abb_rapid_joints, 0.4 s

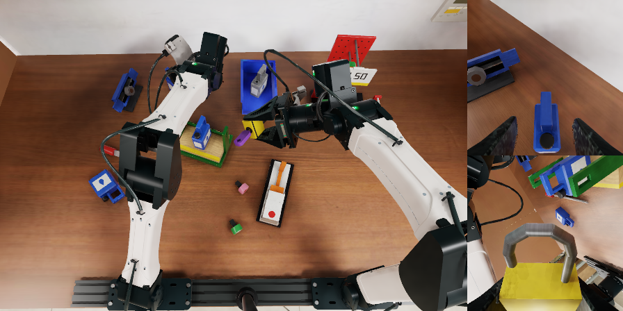R joints 15 96 76 -32 -57 72, 349 -4 237, 10 90 -43, -53 -32 -78, 44. L joints -17 139 118 -33 -50 -45, 589 207 130, 58 62 -53, 72 -70 -3, 44. Camera 56 36 790, 37 1 -93, -1 -100 -1
T_ROB_R: MoveAbsJ [14.9,96.2,75.5,-32.1,-57.2,71.9], vmax, fine, tool0;
T_ROB_R: g_MoveTo 43.6;
T_ROB_L: MoveAbsJ [-16.5,138.8,117.6,-33.3,-49.8,-44.8], vmax, fine, tool0;
T_ROB_L: g_MoveTo 44.0;

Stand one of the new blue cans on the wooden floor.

T_ROB_R: g_MoveTo 30.4;
T_ROB_L: MoveAbsJ [-16.7,140.1,119.2,-33.0,-51.7,-46.9], vmax, fine, tool0;
T_ROB_L: g_MoveTo 43.1;
